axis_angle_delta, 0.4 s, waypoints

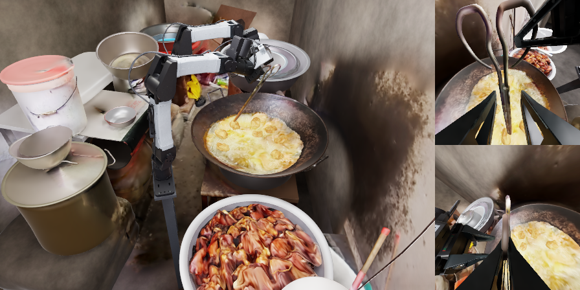R 457 36 436, 80 43 -42, 22 -86 -46, 6. L 454 114 389, 24 -81 -53, -95 -31 5, 40. Camera 33 -1008 948, 17 76 -63, 98 -22 0

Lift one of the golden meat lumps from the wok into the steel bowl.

right position: -0.1 -0.4 2.1; rotation: 0.59 -0.79 -0.17 2.9; gripper: 0.0
left position: 2.8 -1.4 5.8; rotation: -0.94 -0.34 0.01 15.2; gripper: 4.0
